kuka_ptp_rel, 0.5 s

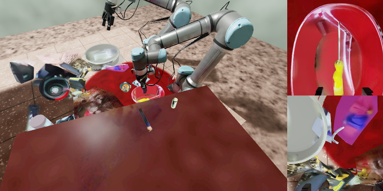R joints 46 -126 110 -94 -71 -41, 374 -304 419, 46 2 -89, 0 100 2, 88. L joints 60 -104 126 -105 -91 -10, 349 194 166, -11 4 -99, 33 94 0, 56. Camera 693 720 874, -34 -53 -78, -84 55 0

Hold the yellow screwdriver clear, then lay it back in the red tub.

L: PTP_REL {A1 -0.32, A2 9.41, A3 9.30, A4 -19.83, A5 0.39, A6 -0.23}
L: GRIP(55.6)
